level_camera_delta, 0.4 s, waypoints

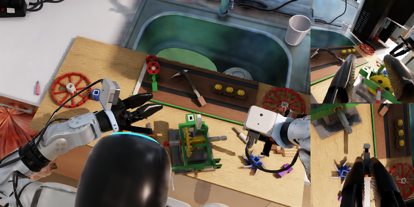R 230 719 314, -38 84 40, 35 -27 90, 9. L -8 677 370, 90 1 43, 38 -46 -80, 40. Camera 860, 0 88 47, 100 0 0

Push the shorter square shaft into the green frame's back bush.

R523419586532515490491 L495471517516472477501
